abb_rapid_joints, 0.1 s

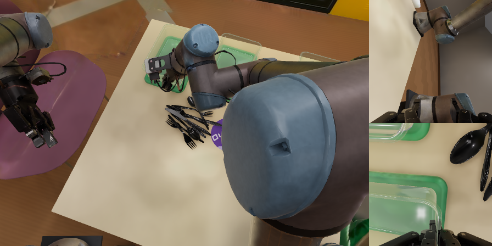R joints 104 -63 113 -162 -76 306, 567 51 56, 30 34 -89, -92 35 -17, 3. L joints 95 -68 102 -51 -118 276, 287 333 187, -80 -53 -27, -35 6 93, 46. Camera 67 -5 769, 42 -1 -91, -1 -100 0
T_ROB_R: MoveAbsJ [104.4,-63.1,112.8,-162.0,-75.6,306.4], vmax, fine, tool0;
T_ROB_R: g_MoveTo 3.1;
T_ROB_L: MoveAbsJ [94.7,-68.4,102.2,-51.4,-118.2,276.4], vmax, fine, tool0;
T_ROB_L: g_MoveTo 46.0;

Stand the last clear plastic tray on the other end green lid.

T_ROB_R: MoveAbsJ [104.4,-62.6,113.2,-162.8,-75.6,306.4], vmax, fine, tool0;
T_ROB_R: g_MoveTo 31.7;
T_ROB_L: g_MoveTo 46.3;
